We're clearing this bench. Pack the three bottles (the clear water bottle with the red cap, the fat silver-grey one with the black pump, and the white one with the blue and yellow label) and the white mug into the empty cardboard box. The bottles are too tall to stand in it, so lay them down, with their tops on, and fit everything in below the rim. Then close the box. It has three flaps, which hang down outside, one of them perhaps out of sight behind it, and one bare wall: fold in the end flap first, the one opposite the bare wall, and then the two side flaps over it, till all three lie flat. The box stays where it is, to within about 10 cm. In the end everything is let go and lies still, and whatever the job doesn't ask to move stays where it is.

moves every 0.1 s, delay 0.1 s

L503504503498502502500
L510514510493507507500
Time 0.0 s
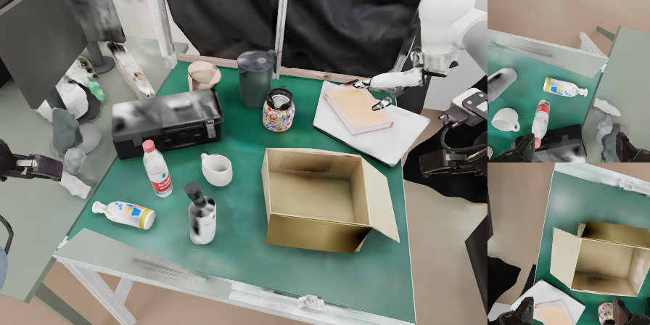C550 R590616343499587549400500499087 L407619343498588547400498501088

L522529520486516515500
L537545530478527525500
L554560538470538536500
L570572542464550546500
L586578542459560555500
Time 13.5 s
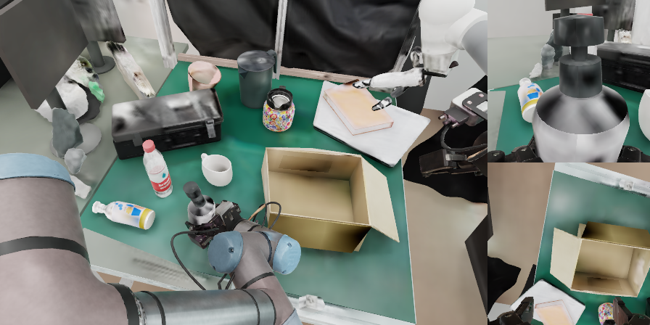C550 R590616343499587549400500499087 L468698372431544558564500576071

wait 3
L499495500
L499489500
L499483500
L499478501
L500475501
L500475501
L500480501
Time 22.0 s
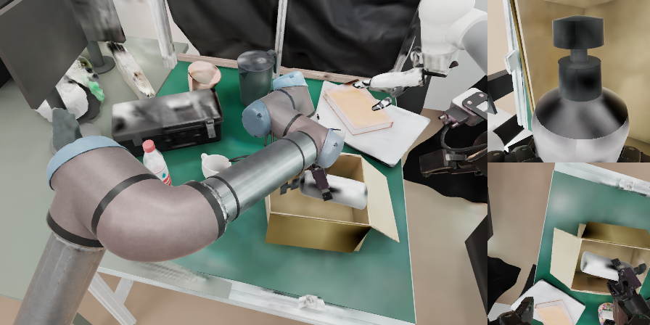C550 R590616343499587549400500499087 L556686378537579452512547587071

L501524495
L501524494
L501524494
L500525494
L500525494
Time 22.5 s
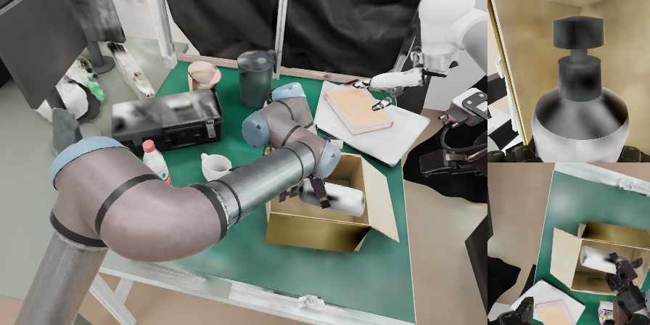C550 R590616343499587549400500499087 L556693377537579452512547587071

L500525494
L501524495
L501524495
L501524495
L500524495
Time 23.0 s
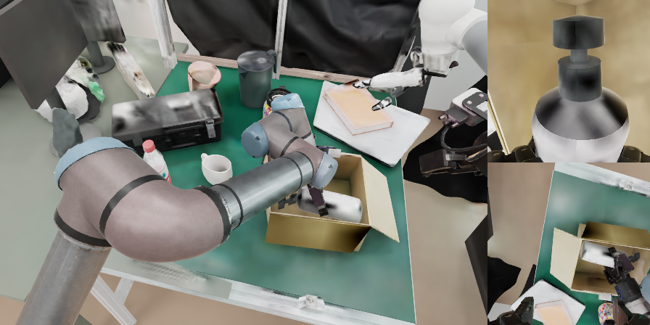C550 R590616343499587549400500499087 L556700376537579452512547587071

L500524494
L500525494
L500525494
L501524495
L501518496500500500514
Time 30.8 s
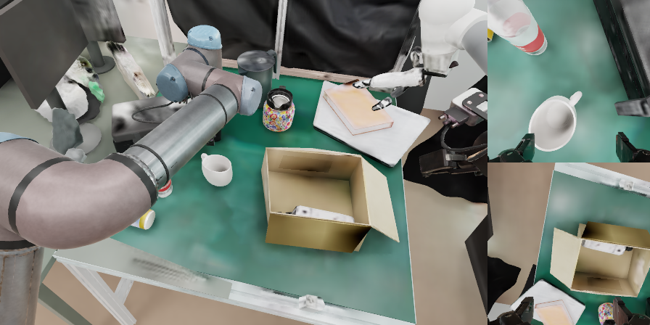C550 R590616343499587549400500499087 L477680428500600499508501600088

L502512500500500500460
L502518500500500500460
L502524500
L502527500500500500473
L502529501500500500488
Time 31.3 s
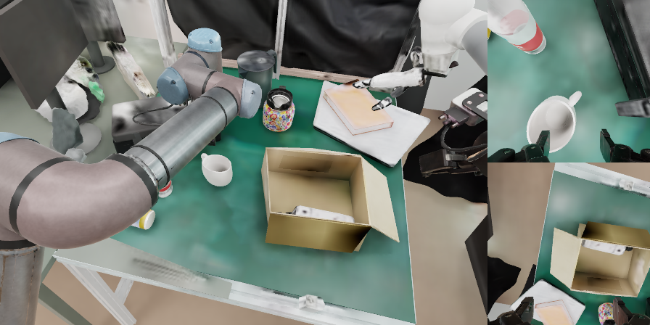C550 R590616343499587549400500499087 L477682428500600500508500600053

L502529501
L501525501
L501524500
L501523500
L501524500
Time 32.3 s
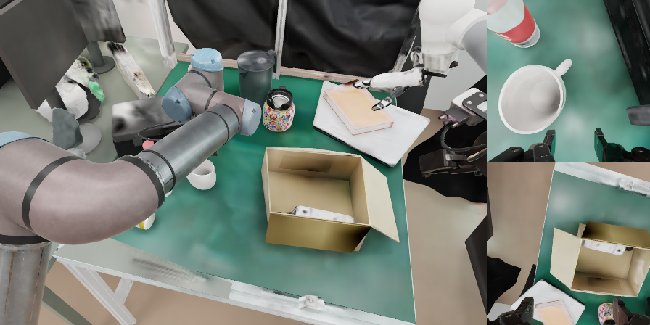C550 R590616343499587549400500499087 L478696429500600500508500600046

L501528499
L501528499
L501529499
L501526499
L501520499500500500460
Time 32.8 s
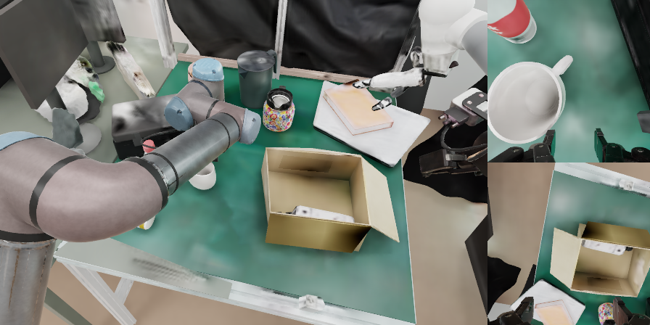C550 R590616343499587549400500499087 L478702429500600500508500600046

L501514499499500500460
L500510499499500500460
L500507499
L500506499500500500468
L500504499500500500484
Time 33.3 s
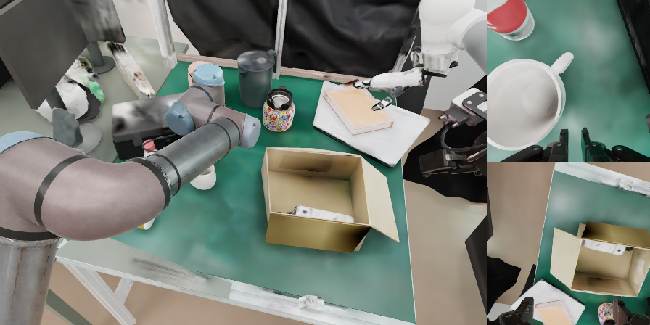C550 R590616343499587549400500499087 L478705429500600500508500600011

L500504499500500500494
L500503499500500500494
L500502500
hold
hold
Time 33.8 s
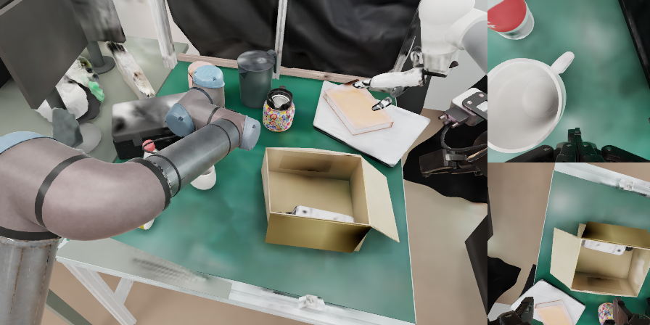C550 R590616343499587549400500499087 L478706429500600500508500600000

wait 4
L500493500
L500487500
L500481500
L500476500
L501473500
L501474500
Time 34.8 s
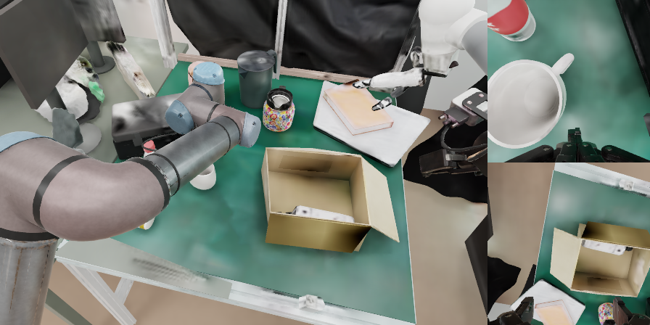C550 R590616343499587549400500499087 L478703429500600500508500600000

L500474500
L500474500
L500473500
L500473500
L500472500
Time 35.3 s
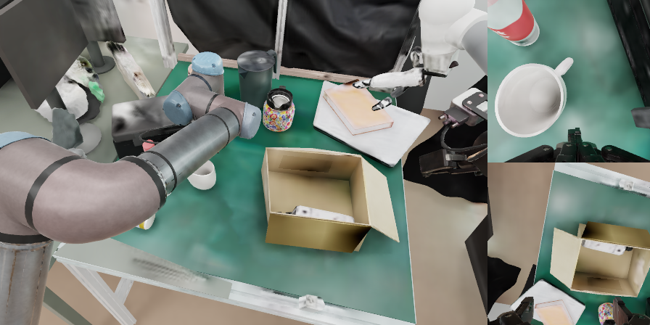C550 R590616343499587549400500499087 L478696429500600500508500600000

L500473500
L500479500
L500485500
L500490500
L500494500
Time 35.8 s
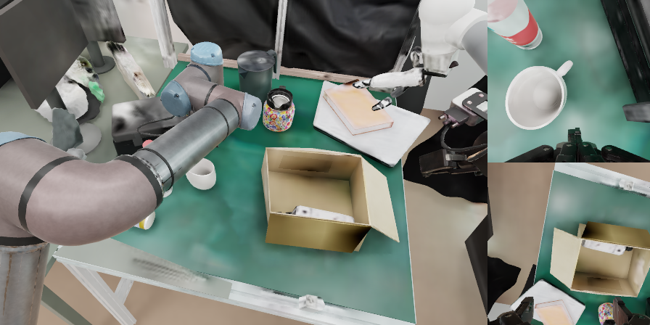C550 R590616343499587549400500499087 L478690429500600500508500600000

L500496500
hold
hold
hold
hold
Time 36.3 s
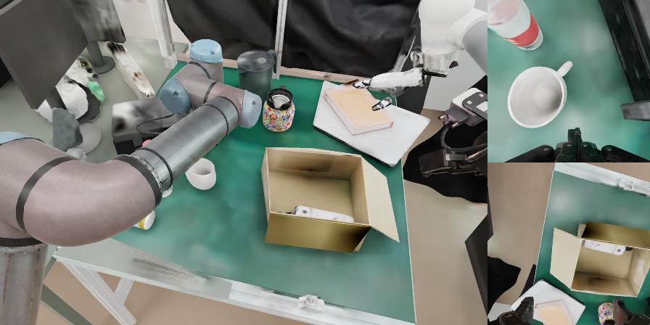C550 R590616343499587549400500499087 L478688429500600500508500600000

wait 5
L495504498499500500540
L490506497499501500540
L485507496500501500540
L480508495500501500540
L479507494500501500531
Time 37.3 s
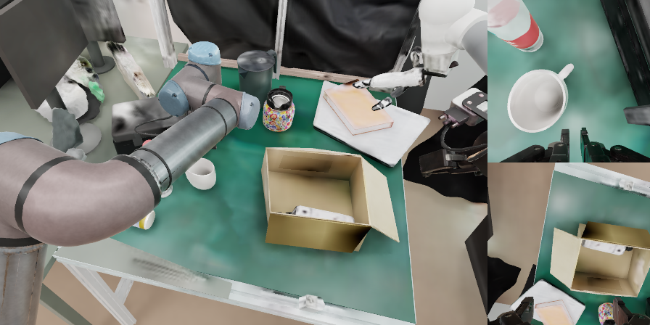C550 R590616343499587549400500499087 L476690428500600500508500600022

L478507494500502500516
L479507494500502500506
L480507495500502500506
L482507495
L484509496
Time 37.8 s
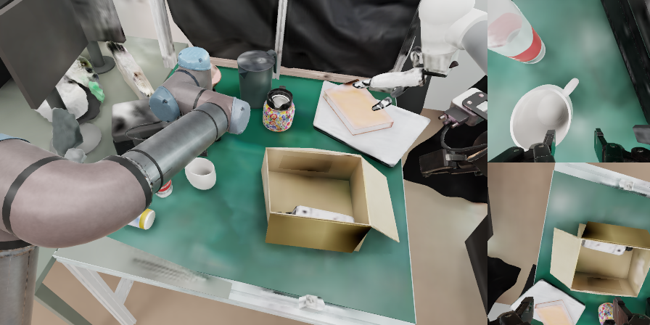C550 R590616343499587549400500499087 L470693426500600499510501600046

L486510497
L489512498
L492514499
L495517499
L497520499
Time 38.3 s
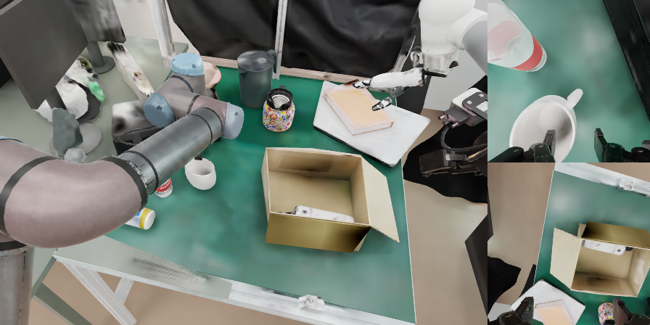C550 R590616343499587549400500499087 L466696426500600500511500599046

L498523500
L498525500
L499525500
L499523500
L499517500500500500460
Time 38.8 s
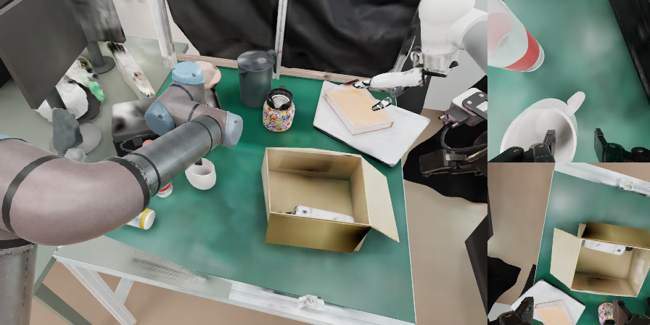C550 R590616343499587549400500499087 L466703425500600500511500599046

L499511500500500500460
L499507500500500500460
L499504500
L499502500500500500468
L499501500500500500483
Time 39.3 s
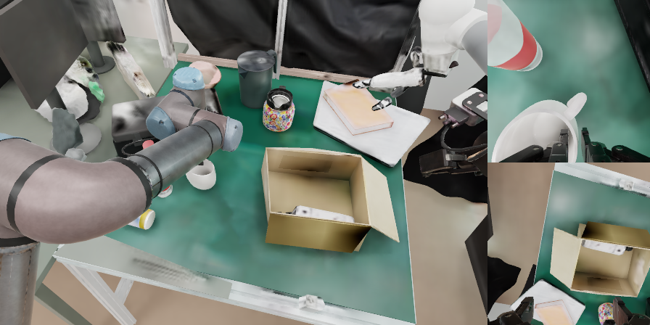C550 R590616343499587549400500499087 L466706425500600500511500599012

L499501500500500500493
L500500500500500500493
L500500500500500501493
hold
hold
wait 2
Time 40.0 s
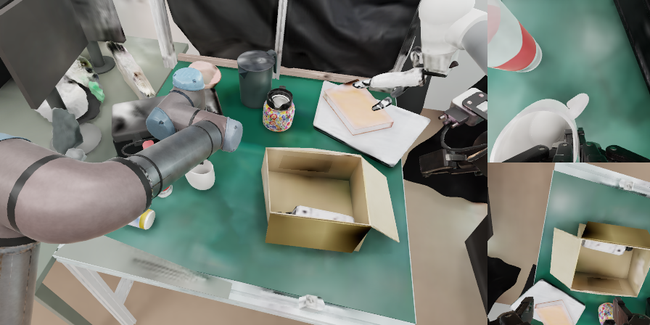C550 R590616343499587549400500499087 L465706426500600500511500599007

L501494499
L501488499
L501482500
L501477500
L502471502
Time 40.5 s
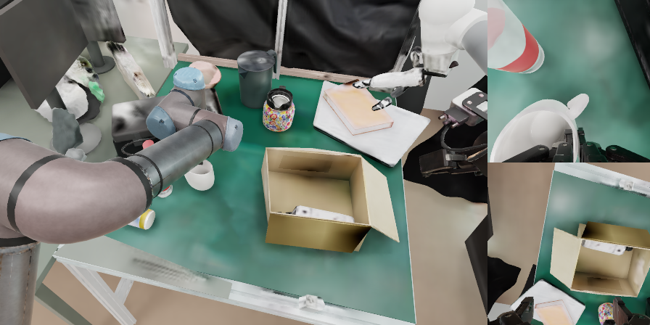C550 R590616343499587549400500499087 L465705425499600499510501599007

L502471502
L502471501
L502471501
L502471501
L502470501
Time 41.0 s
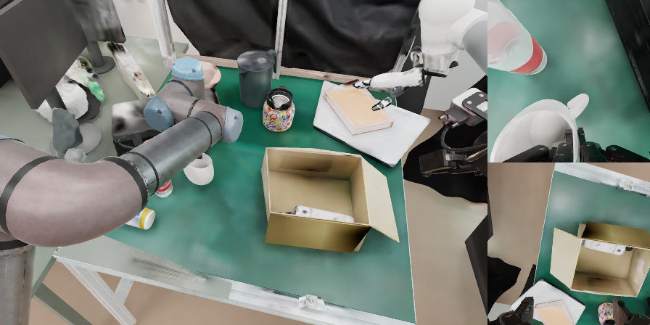C550 R590616343499587549400500499087 L465697425499600499510501599007

L502470501
L502471501
L502477501
L502483501
L502488501
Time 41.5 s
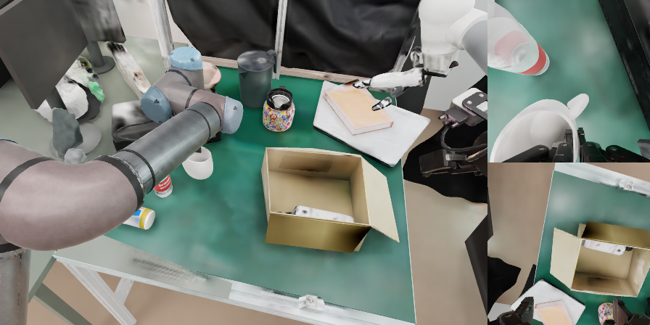C550 R590616343499587549400500499087 L465691425499600499510501599007

L502491501
L502493501
L501496501
hold
hold
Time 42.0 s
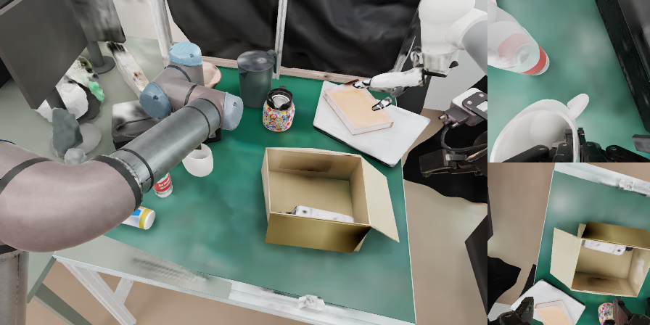C550 R590616343499587549400500499087 L465688425499600500511500599007

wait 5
L500502500
L500502499
hold
L501501500499501500493
L503500500500503500493
L507497500500507500493
L513494501500512500493
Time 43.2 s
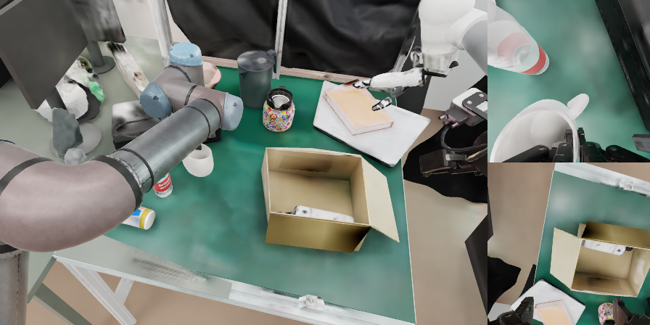C550 R590616343499587549400500499087 L466689425500600500511500599007

L520491501500517500493
L525489501500522500493
L531487500500527499493
L536485499500531499493
L540482498500535499493
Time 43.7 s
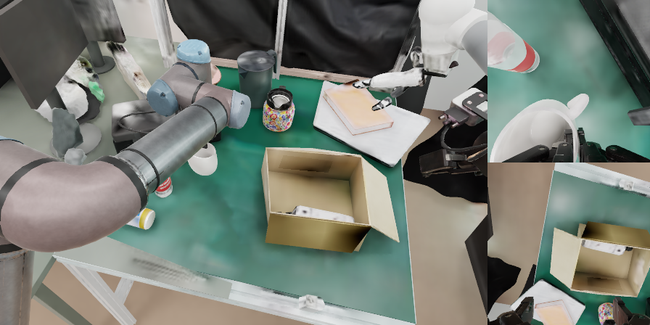C550 R590616343499587549400500499087 L472686425500600500533500594007

L545481497500539500493
L548479496500543500493
L552477495500546500493
L554476494500549500493
L557475492500551500493
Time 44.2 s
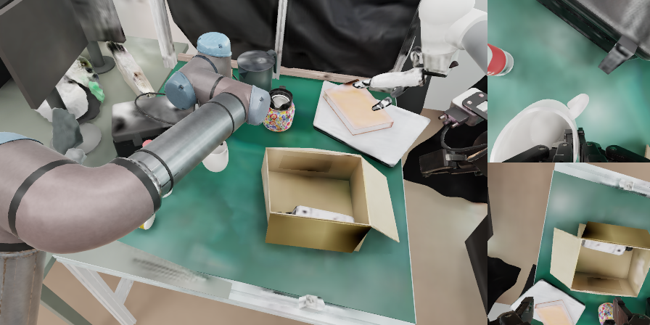C550 R590616343499587549400500499087 L486680424500600499570501572007

L558474490500553500493
L560474488500554500493
L561473486500555500493
L561473484500556500493
L561472482500556500493
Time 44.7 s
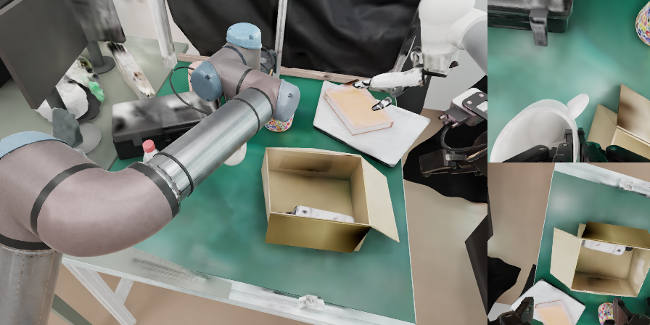C550 R590616343499587549400500499087 L504673420499600499597501523007

L560472481500556499493
L559473479500556499493
L557473478500555499493
L556474477500554500493
L553474476500552500493
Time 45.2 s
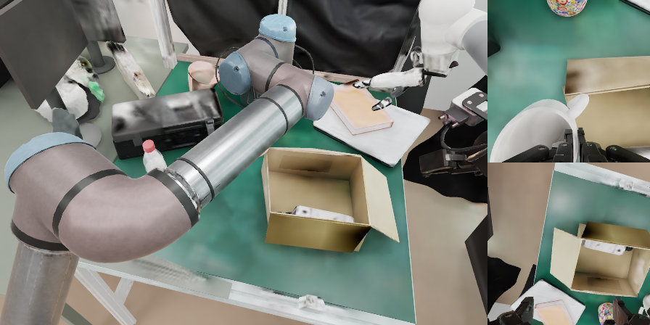C550 R590616343499587549400500499087 L521665413500600499594500466007

L551475476500550500493
L548477476500548500493
L544478476500545500493
L541480477500542499493
L537481478500538499493
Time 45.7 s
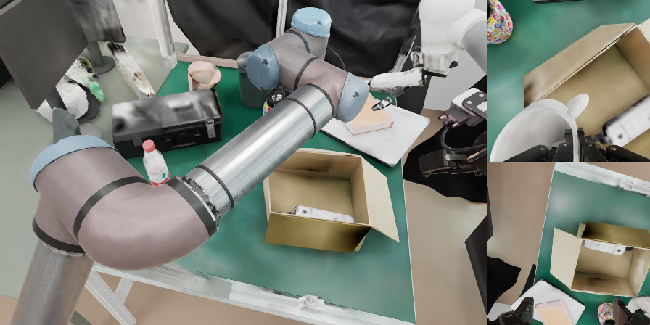C550 R590616343499587549400500499087 L535659406499600499565500424007

L533483480500534499493
L528485482501530500493
L523487485501525500493
L518489488501520500493
L513492491500514500493
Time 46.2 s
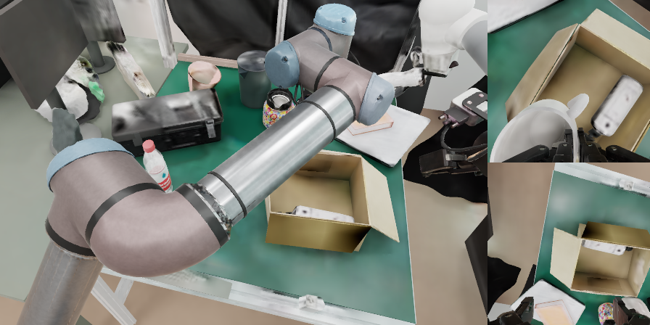C550 R590616343499587549400500499087 L543655400500600500540500408007

L509494494500509500493
L505496497500505500493
L503497498
L502498499
L501498499
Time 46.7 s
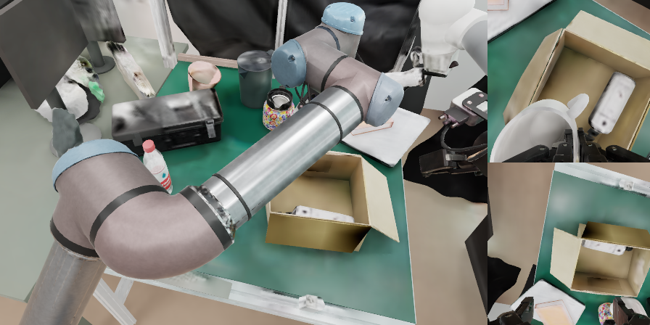C550 R590616343499587549400500499087 L546654399499600500530500405007

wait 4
L500505501500497500493
L501511502500495500493
L502517503500493500493
L502521504500492500493
L502521504500492500493
